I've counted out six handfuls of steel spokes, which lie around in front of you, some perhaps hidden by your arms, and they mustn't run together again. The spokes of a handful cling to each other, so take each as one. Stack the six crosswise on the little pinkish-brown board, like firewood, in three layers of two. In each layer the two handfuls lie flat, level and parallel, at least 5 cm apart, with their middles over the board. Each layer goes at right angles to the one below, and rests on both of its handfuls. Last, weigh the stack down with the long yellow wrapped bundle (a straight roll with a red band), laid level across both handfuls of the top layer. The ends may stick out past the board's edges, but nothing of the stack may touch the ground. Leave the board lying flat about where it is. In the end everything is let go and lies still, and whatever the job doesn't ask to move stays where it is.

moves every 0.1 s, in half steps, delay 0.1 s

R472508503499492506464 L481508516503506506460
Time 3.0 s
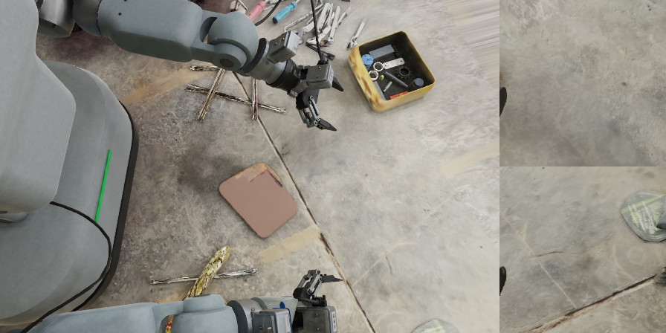C572 R547682242582557505506501400102e392639224 L553686345579558479477496403101e403641383

R446516503499486512464 L464518529503510510460
R434522502497484514474 L458522542505510512460
R436522502497484514493e472464432 L455522538503512512477e488470571
R436524504497482514500e475458426 L457520540503512512489e493464577
R436528502495482512500 L457522540507512511500
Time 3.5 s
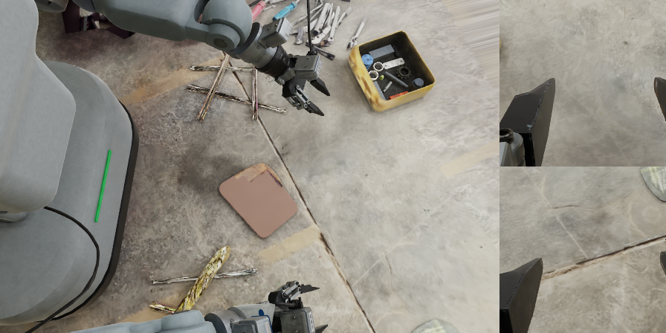C572 R532687242573566515520500402066e387633213 L543691354570566473467496406051e401636395

R434530508497482514500 L455522532505512512500
R434530506497482514500e486456439 L455522536505512512500
R436528504495482512500e492450434 L455522540507512511500e498454566
R434532504493482515500 L455524540505512514500e502450570
R434532508495482514500 L455526538507512511500
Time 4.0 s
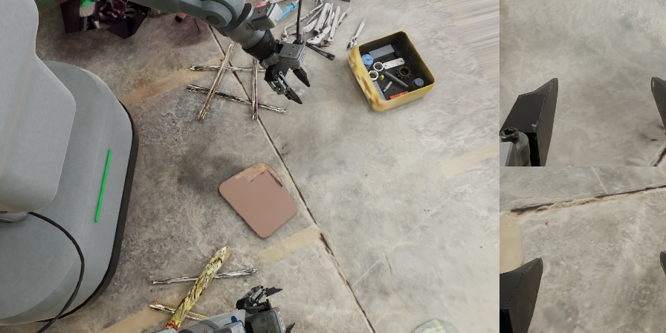C572 R516695243561575523535500406066e383622198 L531697363560574469457497410051e399626410

R436530506495484512500 L455526536507512511500
R436532504493484513500e507450447 L453526536507512511500e505450554
R434532508493482515500e517446442 L457524540507510511500e511444555
R438532504491480513500 L453528540507512513500
R438530508493482513500 L453528536507512511500
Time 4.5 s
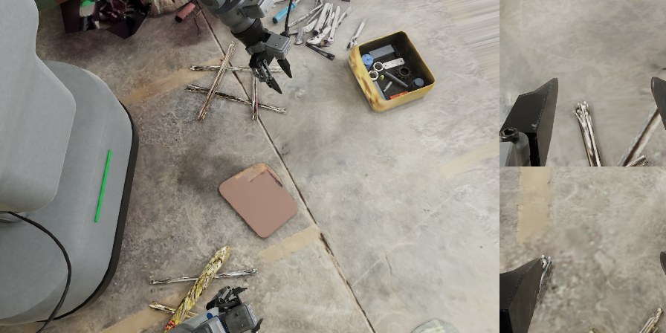C572 R499704244548584527549500413066e384612188 L520703372548581468448497415051e401613423

R438532506493484513500 L455528538509512511500
R436534504493482513500e519464466 L453528536507512511500e516450539
R436536504491482513500e525462466 L455526538507512511500e518448539
R442536499489482511500 L454530542509512511500
R440536503491482511500 L453530536509512511500
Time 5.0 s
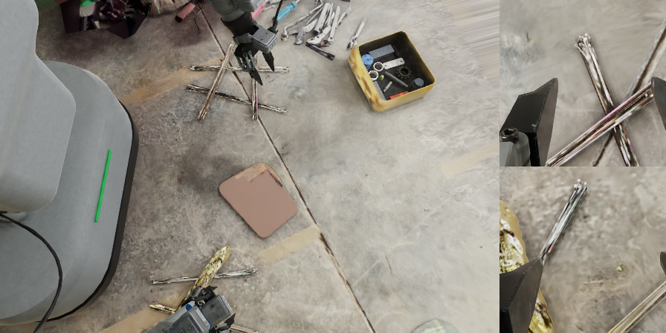C572 R484712246535590527562499421066e388605181 L509709381537587469439497421051e404602432

R438538502491484511500 L453530538509512511500
R446538499491486511500 L459526536509510509500e516462523
R452534502493486511500e525490488 L465524533509508507500e518466520
R466526499493490507500e527488486 L472518525507508505500
R476522496492490505500 L478516518505508506500
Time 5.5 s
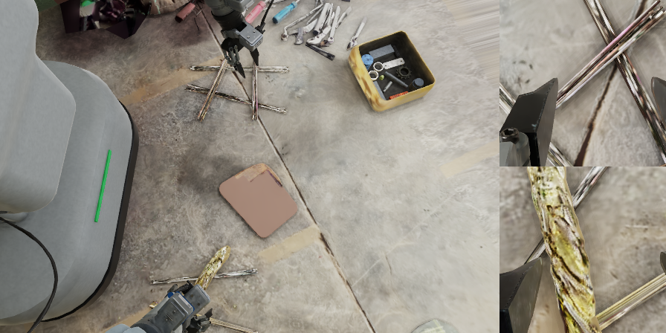C572 R471721246524594523571500430066e391603179 L499715390528592472433498426051e406595436

R478520500493488507500 L482514518507508505500
R484516499495490507500 L485512515507506505500
R490510503496494504500 L491508511502504504500
R492510501494492505500e526498496 L493508509504506504500e519488506
R490512503494490505500e535498493 L493508511507508505500e523488506
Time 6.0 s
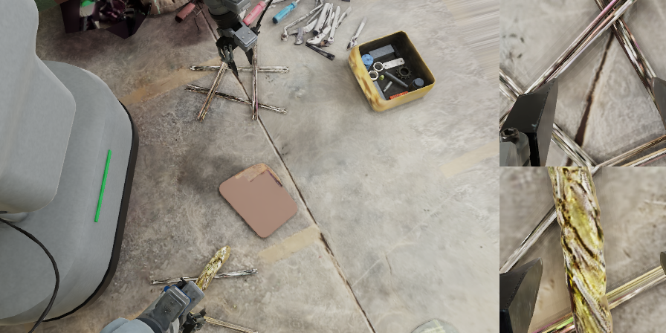C572 R466725247517596521577500436066e397603178 L495718393522594475428498430051e409594437

R494512497492490505500 L493508509507508505500
R493514495492490505500 L493510509507506505500
R499512494492490503500 L495510507505506506500
R498508496494494503500e543486492 L498506502
R501504494e522492496
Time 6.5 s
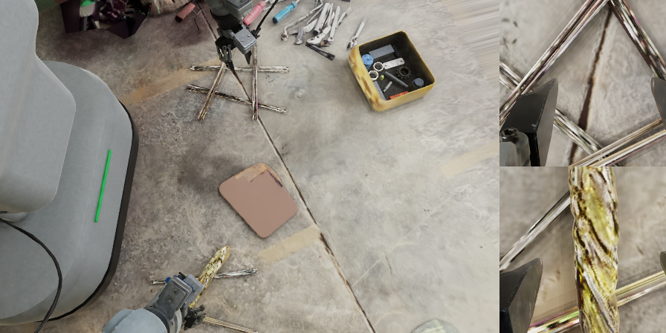C572 R465728247512598517582499442066e407601176 L494720394517596478425498434051e412593437

R501502494
hold
hold
hold
L510512503502514500500
L519522506504530500500
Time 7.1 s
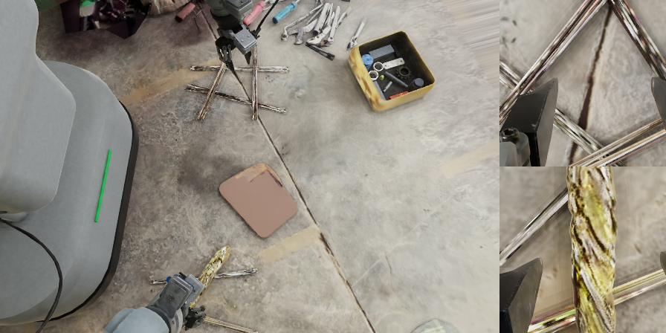C572 R465728246512598516582499443066e409600176 L494721394515596478422498438051e414594436

L525526508502534502500
L523528510502534502500
L523528510504532502500
L521528508504532502500
L523526506502530500500
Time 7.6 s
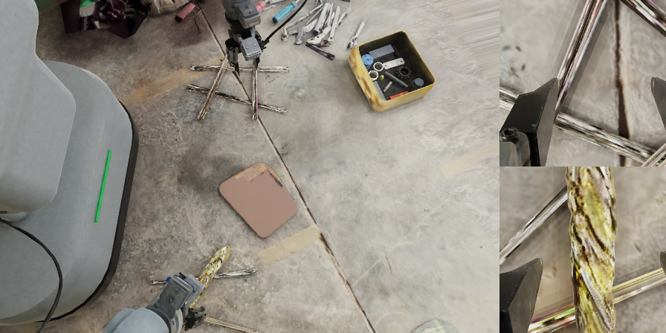C572 R465728246512598516582499443066e409600176 L499728396506597477406498466051e422600433

L519524508502524500500
L513520509502518502500
L509514505502512502500
L508510503502516500500
L506510501502522500500
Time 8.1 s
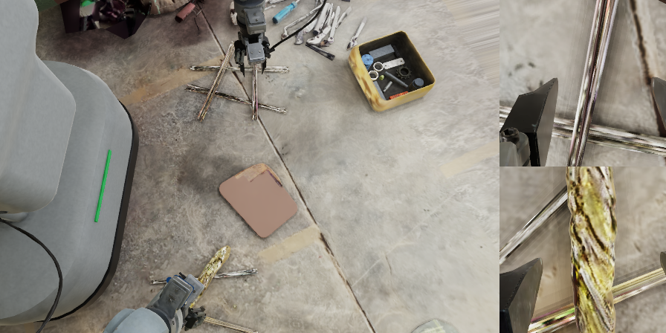C572 R465728246512598516582499443066e409600176 L502733397502598478401498484051e428605430

L508512501502522500500
L506508501500512500500
L502508502500510500500
L502510504502516500500
L502506500500510500500
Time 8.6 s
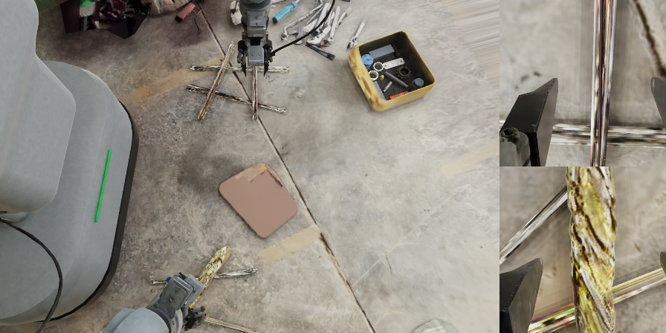C572 R465728246512598516582499443066e409600176 L503735398499598480400499499051e432606428

hold
hold
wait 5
L496506498500500502491
L494512499500500502491
L496510496500502500493
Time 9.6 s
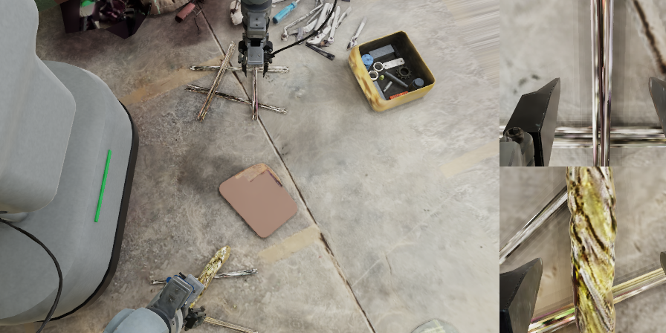C572 R465728246512598516582499443066e409600176 L503736398498598479400498500044e433607427

L498512498
L500514498
L500512498
L502510500
L502512500
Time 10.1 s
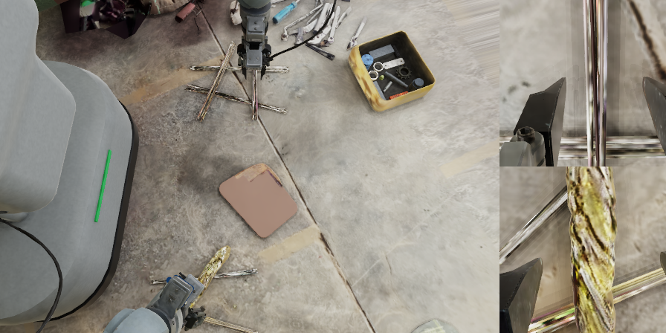C572 R465728246512598516582499443066e409600176 L502739398498598479400498501042e433608426

L502510498
L502512498
L502514498
L500510498
L502508500
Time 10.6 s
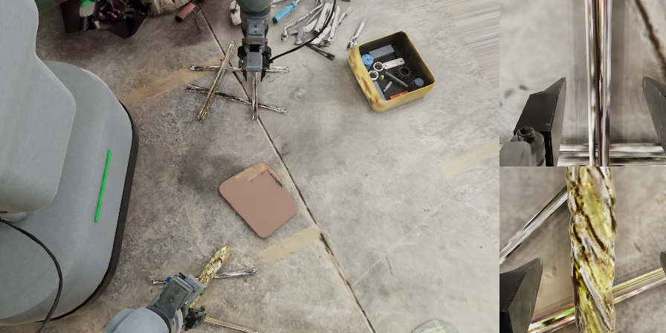C572 R465728246512598516582499443066e409600176 L502742397498598479400498501042e434610425

L502508500
L502508498
L502508498
L502508498
L502508498
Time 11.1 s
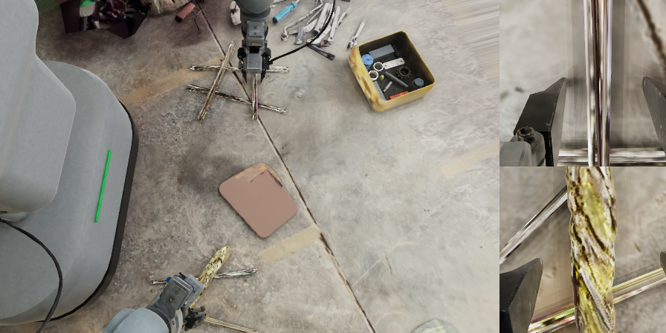C572 R465728246512598516582499443066e409600176 L502743398498598479400498501042e434611424

L502510498
L500500500
L500500500
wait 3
R499522506
R495544511
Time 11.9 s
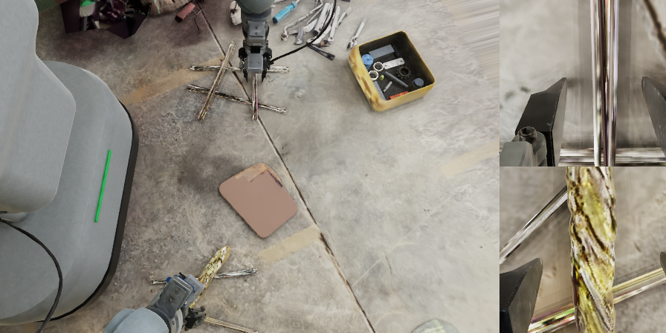C572 R465729246512598515582499443066e409601177 L503743398498598479400498501041e434611424

R493548511
R494540503
R498530500500502502478e519508506 L498492498500500500490
R496522502502502502478e520502502 L496484498500500500490
R504510502500500498460 L498488498500500500461
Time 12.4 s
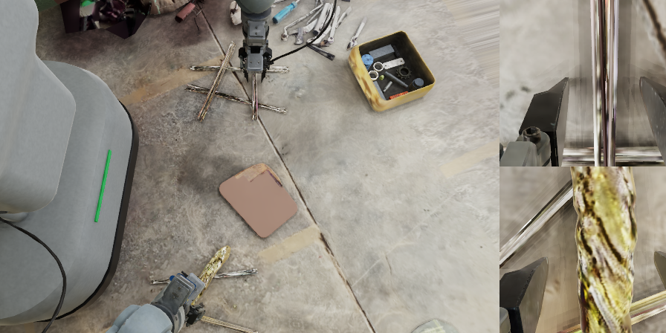C572 R464738247512598516582500442047e411606179 L502742398498598479400498501033e434610424

R502504502500500498460 L500494496500500500466
R499500508502500500463 L500498496498500500479
R501500506500500500474 L500498498498500500484
R501500506500500500474 L500498500500500500484
R501500506502500500474 L500498498500500500484
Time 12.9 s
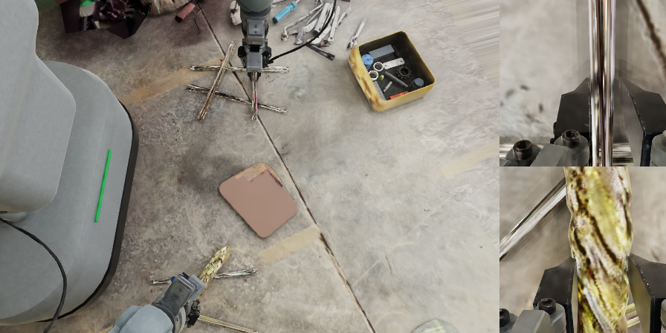C572 R465739247512598515582499442027e412604179 L502741398498598479400498501016e433609426

R501472506 L500472498
R500446504 L500446502
R505418506 L506420499
R507402509 L505408493
R509434511 L503442492
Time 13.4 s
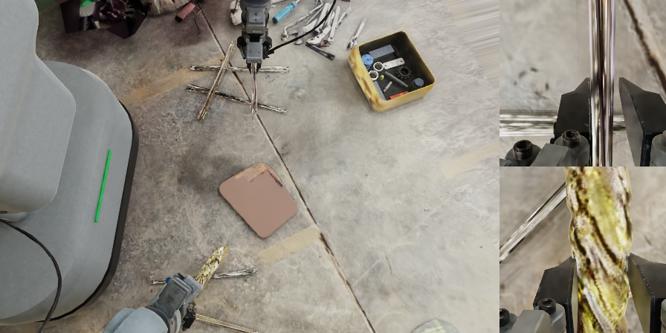C572 R463725246511598516581500441027e411599175 L502727398498598480400498500016e431603430

R509474509 L503482492
R501496506 L495502492
R502496504 L498500496
R502496504
R502498504
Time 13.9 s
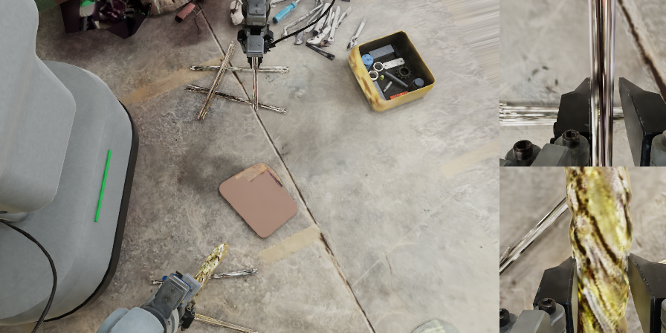C572 R464722247512598516582500442027e414595173 L503725398498598479400498501016e430600432

hold
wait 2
R524496500 L503498472
R546496500 L509494445
R562500498e559496507 L513496424
R558504499e557498509 L515498426
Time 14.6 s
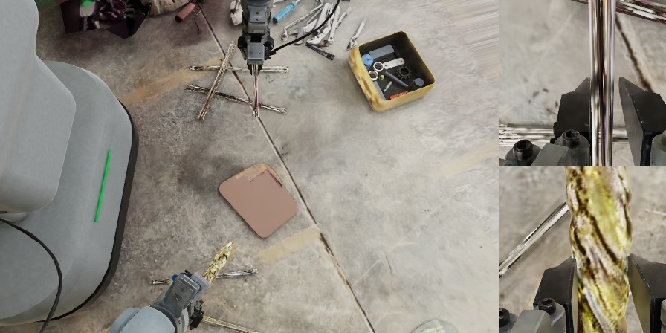C572 R472722248512598517581500442027e419595174 L503724389498598480400498500016e432603430

R558508497 L514500428
R558508497 L516500428
R556510495 L516502428500504498490
R558510495 L514502428
R558510495e550500516 L514504428
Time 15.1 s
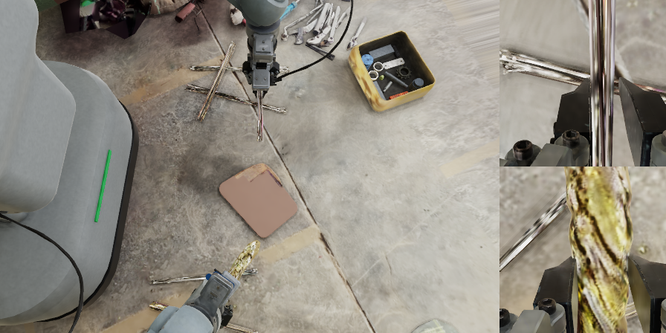C572 R486723248512598517582500442027e430596177 L506725371498598480400498502016e436609424

R556512495e552496517 L516504430
R558512495 L516504430
R558512495 L514506432500502500490
R558512495 L514506432
R560512495e550496524 L514508434
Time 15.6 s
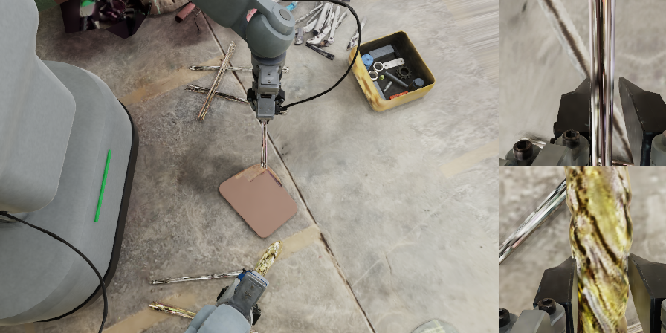C572 R500725248512598517582500442027e441597182 L509727353497598480400498502016e442617416

R560514493e554492525 L514508432500502500490
R562512492 L514508432
R557514491 L516510434
R558516493 L516510436500502498490
R558516493 L514512436
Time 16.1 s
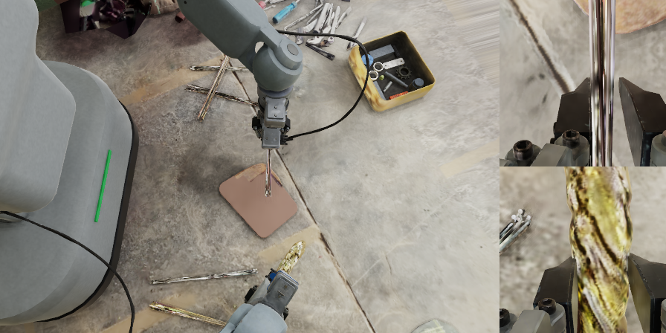C572 R514729249512598517582500442027e452597188 L512729335497598479400498504016e448623405

R560516493e549496536 L516512436e515530444
R560518493e552494538 L516514434e515530440
R561518488 L512516435498500502490
R555520487 L513518445
R545518488 L514516455
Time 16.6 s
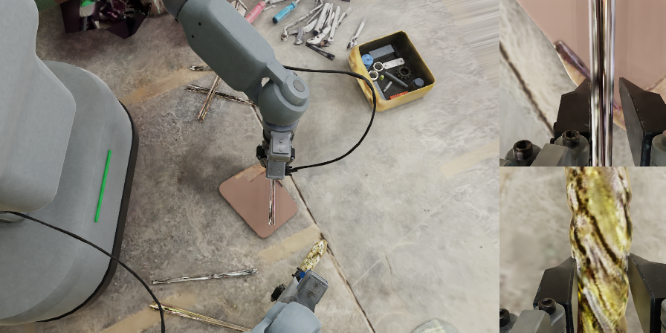C572 R528733249512598517582500442027e461598197 L514733318496598478400497505016e452629392

R537514491 L511516463
R531514491 L510514473502502498490
R527516492e527498530 L510512479
R523514492e525496528 L509512483e497512472
R519508488 L507508489e494512476
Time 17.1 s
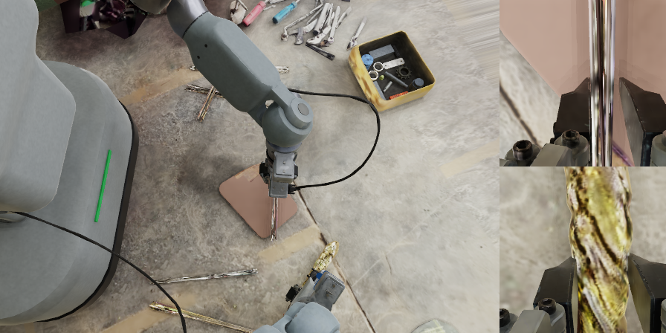C572 R534737249512598517582500442027e466600204 L516736310497598480400499506016e455631384

R515508491 L501508490
R512510495 L503510492
R510512497 L505510489
R506516495 L505512493
R503516494 L506512497
